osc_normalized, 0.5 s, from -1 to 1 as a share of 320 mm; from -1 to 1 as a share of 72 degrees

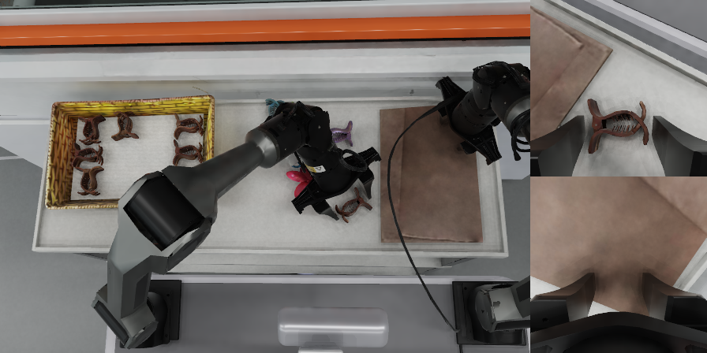R 310 -270 -59, 4 2 -100, 90 44 5, 51. L 186 -71 -50, -36 -35 -86, -51 85 -13, 62. Camera 3 0 846, 25 8 -96, -2 -100 -9

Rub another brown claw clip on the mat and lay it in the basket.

[0.000, 0.000, 0.002, 0.003, -0.002, 0.000, -0.16, 0.006, 0.000, 0.001, -0.004, -0.007, -0.001, -0.45]
